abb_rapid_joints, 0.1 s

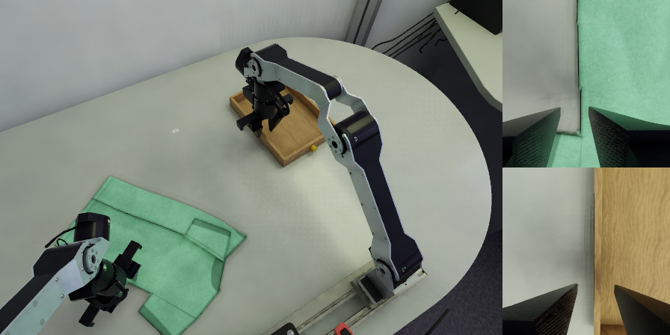R joints 3 137 119 -71 0 -1, 468 -273 64, -1 -1 -100, 6 -100 1, 39. L joints -17 101 55 -43 -1 -55, 270 203 36, 0 0 -100, 59 -81 0, 30. Camera 50 14 733, 43 -25 -87, -50 -86 0
T_ROB_R: MoveAbsJ [2.8,137.3,119.3,-70.7,0.1,-0.9], vmax, fine, tool0;
T_ROB_R: g_MoveTo 38.6;
T_ROB_L: MoveAbsJ [-17.1,100.8,54.9,-43.0,-0.8,-55.1], vmax, fine, tool0;
T_ROB_L: g_MoveTo 30.2;

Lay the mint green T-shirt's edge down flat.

T_ROB_R: MoveAbsJ [2.2,138.1,121.1,-71.2,0.2,-1.4], vmax, fine, tool0;
T_ROB_R: g_MoveTo 39.9;
T_ROB_L: g_MoveTo 30.9;
